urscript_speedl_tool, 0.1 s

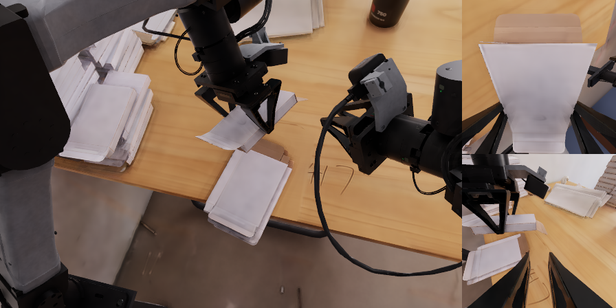R 114 420 273, -59 47 65, 75 2 66, 29. L -17 443 296, 28 90 -34, 68 -44 -58, 86. Camera 558, -9 88 46, 100 10 0

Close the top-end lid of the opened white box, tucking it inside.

speedl(in_tool([-0.020, 0.017, 0.050, -0.02, -0.03, -0.01]), a=5) # right
rq_move(185) # right
speedl(in_tool([0.000, 0.000, 0.000, -0.02, 0.01, -0.04]), a=5) # left
rq_move(38) # left
